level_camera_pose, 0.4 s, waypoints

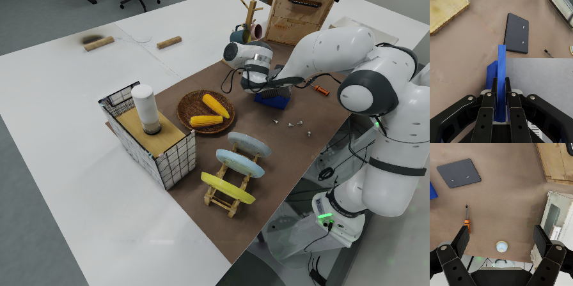R 656 375 1147, -9 100 1, 62 5 79, 88. L 284 634 868, 56 64 52, 82 -51 -26, 13. Camera 743, 6 83 55, 100 -8 0
R664594537491600501562505579088 L571658467556564552582449474013

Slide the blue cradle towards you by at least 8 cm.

L589656463559562552580447472000
